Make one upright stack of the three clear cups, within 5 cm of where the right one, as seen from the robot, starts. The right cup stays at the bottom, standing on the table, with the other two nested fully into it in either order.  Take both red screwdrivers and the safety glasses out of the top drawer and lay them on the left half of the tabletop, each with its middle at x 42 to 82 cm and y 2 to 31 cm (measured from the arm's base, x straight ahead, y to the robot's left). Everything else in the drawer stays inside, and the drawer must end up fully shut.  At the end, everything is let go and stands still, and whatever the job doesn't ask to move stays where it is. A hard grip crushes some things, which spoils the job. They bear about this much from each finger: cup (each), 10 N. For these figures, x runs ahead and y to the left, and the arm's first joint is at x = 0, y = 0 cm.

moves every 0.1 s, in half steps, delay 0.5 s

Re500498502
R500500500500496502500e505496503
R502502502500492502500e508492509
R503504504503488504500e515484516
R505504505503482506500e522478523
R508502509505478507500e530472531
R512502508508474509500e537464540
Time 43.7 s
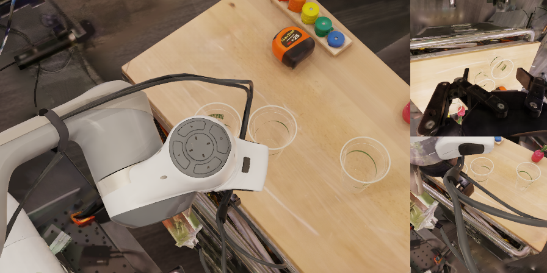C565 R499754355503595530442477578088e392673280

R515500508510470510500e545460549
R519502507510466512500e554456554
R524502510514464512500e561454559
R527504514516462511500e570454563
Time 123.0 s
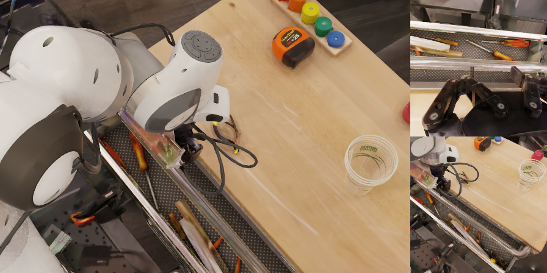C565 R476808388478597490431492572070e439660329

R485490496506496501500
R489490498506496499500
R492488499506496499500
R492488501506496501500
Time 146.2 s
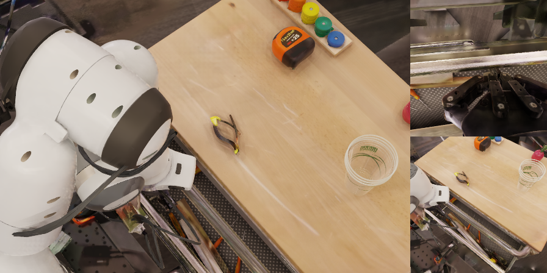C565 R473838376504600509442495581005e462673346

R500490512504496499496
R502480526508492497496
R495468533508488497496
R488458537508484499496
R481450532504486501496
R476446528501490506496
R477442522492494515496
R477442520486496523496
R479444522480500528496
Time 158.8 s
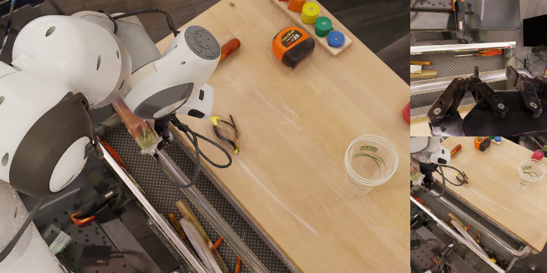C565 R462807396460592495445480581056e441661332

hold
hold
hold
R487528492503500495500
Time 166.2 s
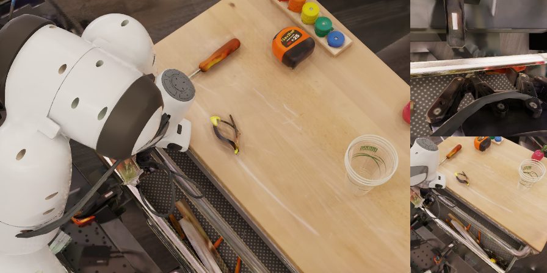C565 R451836393461592494443481580056e459673348

hold
R493498507506500501500
R488498514509502503500
R483498521509500503500
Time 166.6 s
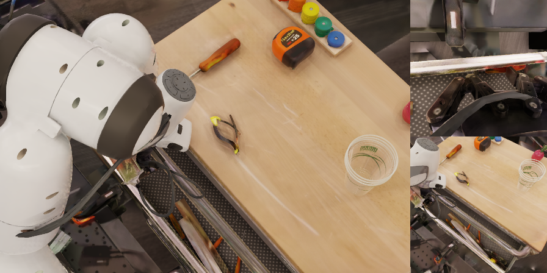C565 R451836393461592494444481581056e459673348

R480500526506500501500
R480500528
R481502530
R481502534
R479502534
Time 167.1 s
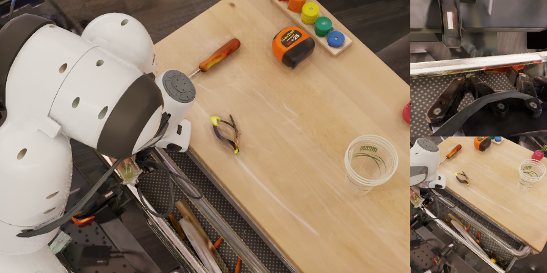C565 R450836394459591496445479581056e459673348

R485504529
R489504520
R496504523506504489500
R498504527513502480500
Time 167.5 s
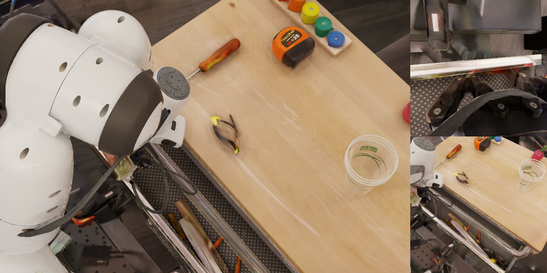C565 R447836397459591497444477580056e459673349

R501504530517502471500
R503504532522500464500
R506504537524498460500
R507504541525498455500
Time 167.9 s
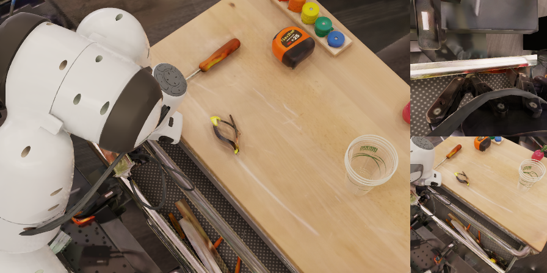C565 R446836398459591498444477580056e458673350

R507504543523498456500
R504504546521498456500
R498504537515500471500
R493502530509500484500
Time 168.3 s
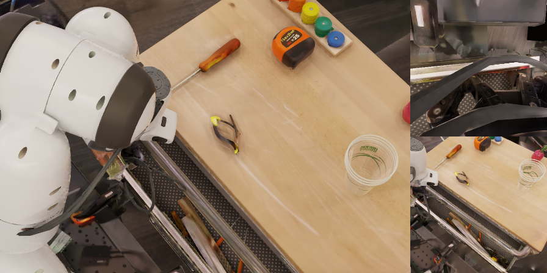C565 R449836400475597506441480578056e455673351

R493498519505502495500
R496496511
R498482502503506506500
R501470494502510512500
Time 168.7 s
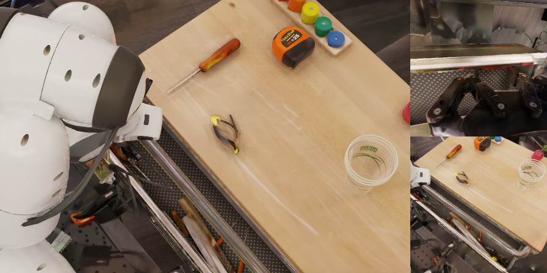C565 R452836404499599515436487575056e452674356

R501470494502510512500
R503470495501506508500
R502472498
R495476497
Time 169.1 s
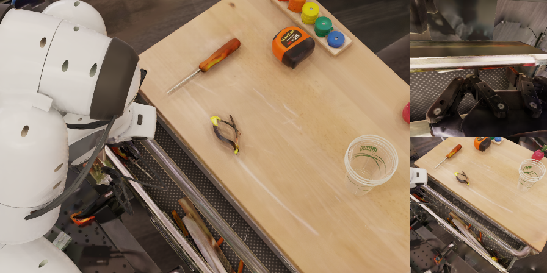C565 R453836404501599516435488575056e451675358

R495478497
R495480497
R498480498
R502484498
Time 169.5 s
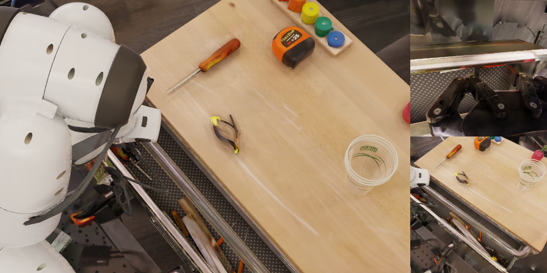C565 R453835403498599516439486578056e453674356

R502490498
hold
hold
R498506502
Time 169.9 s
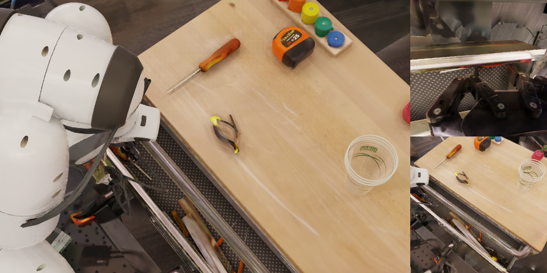C565 R453834403497599517439485578056e452673354

R499506504
R499506504
R499506504
R499506504
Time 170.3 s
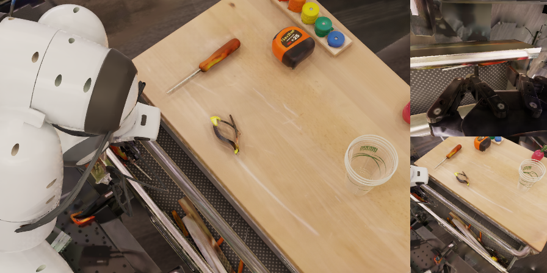C565 R453832403497599517439485578056e451671352

R499506504
R499506504
R499506504
R501504504
R501504504
R503502504
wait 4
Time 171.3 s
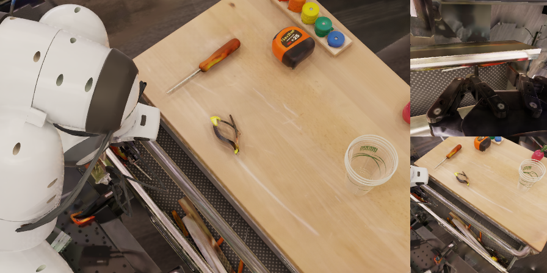C565 R452832403497599517439485578056e451671352

R513498484498498500460
R523498470496498501460
R533496454494496501460
R537494443492494503460
R538492437490494504466
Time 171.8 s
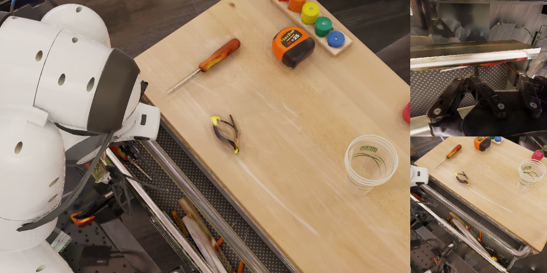C565 R452833403497599517439485578056e451672352

R538486437490492504476
R536482437492492501486
R534480437492492501500
R516480438489492506500
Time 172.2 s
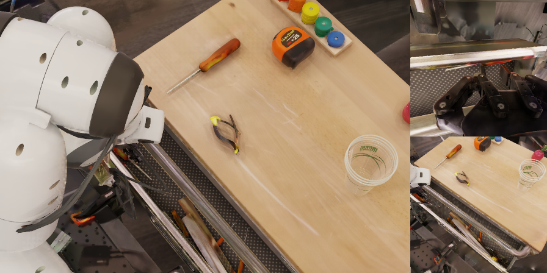C565 R456833400496599516440485578024e453672351

R499480443486494513500
R486480452488494510500
R483478460493494505500e453472475
R480480463494494503500
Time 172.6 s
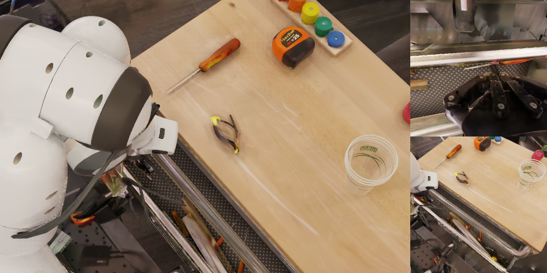C565 R461834393494599512439487578000e455670347

R476484466
R472484468
R465486463
R461486460
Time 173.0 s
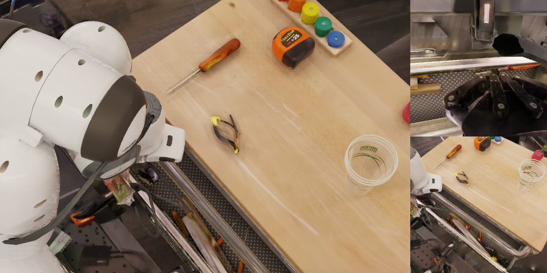C565 R461833387488599507439487578000e454668344

R460488456
R467490459
R468492457494496503500
R468496457492496503500
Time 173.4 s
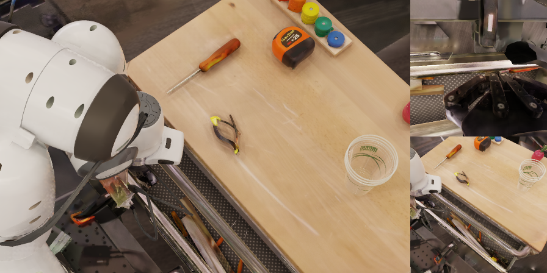C565 R459833385488599506438488578000e452667343

R468496457493496505500
R476498464489496508500
R484498468484496513500
R484498468486496513500
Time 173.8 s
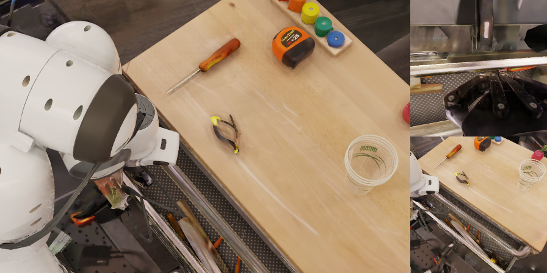C565 R458832385489599508439487578000e452667343

R488498476486498515500
R491496483486500513500
R494496489486500513500
R497494496488500512500
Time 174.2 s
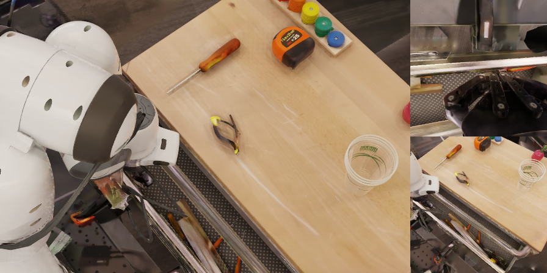C565 R458832385487599506438487577000e451667343

R501494504490502512500
R506494509490502510500
R506494509491502510500
R499496508493502507500
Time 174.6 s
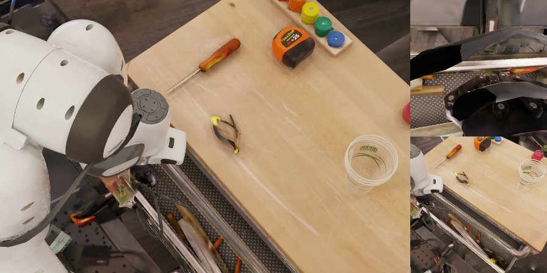C565 R459833384482598501438488577000e451667343

R495498505495500505500e489500508
R492498503
R490498504
R489498504
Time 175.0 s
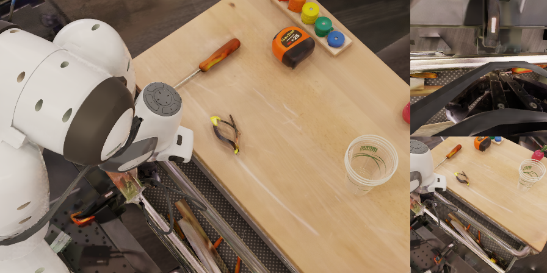C565 R461833384477597497439488578000e451667343

R492498503
R494498503
hold
hold
